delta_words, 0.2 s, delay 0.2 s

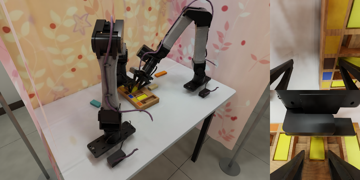R 10 557 802, -54 71 -44, -61 3 79, 43. L -67 573 748, 4 100 0, 80 -3 60, 90. Camera 608, 0 59 81, 100 0 0

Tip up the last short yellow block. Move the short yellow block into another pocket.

R left 3 down 6 away 1 tipaway 1 cw 1 close 1 L down 3 near 2 tipaway 0
